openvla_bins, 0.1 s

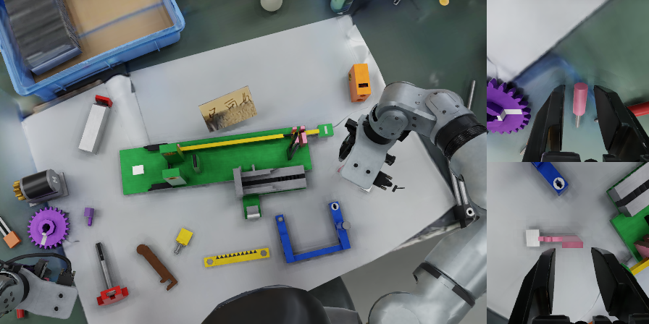R 188 0 770, -16 45 88, -87 -48 9, 32. L -351 210 785, 0 17 99, -30 94 -17, 26. Camera 824, 0 -18 -98

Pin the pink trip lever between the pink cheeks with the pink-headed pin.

128 129 129 128 128 128 100 128 128 128 128 128 128 82
